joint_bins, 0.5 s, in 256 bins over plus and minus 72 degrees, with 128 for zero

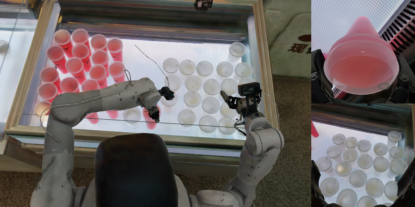R joints -78 -57 120 -130 -36 -8 78, 458 -348 450, 94 24 -25, 25 -97 2, 126. L joints -1 -82 17 -75 -13 7 -67, 428 -17 183, 1 -9 -100, -82 -58 5, 102. Camera -5 -48 1331, 39 1 -92, 6 -100 1

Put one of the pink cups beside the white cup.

128 128 128 128 128 128 128 255 130 128 129 129 129 128 129 156
